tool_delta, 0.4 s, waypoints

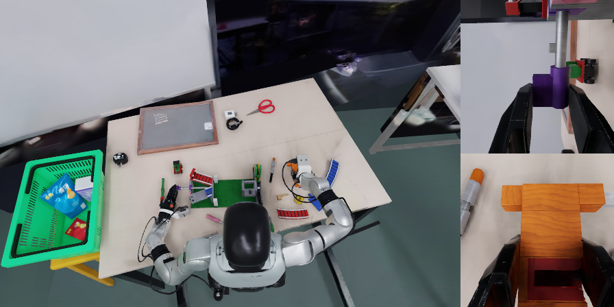R 264 1045 524, -3 76 65, 100 0 5, 44. L -250 1016 439, 24 0 97, -1 100 1, 27. Camera 1095, -2 86 51, 100 2 0

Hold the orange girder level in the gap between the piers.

R546406416543511470456 L500500500500500500473
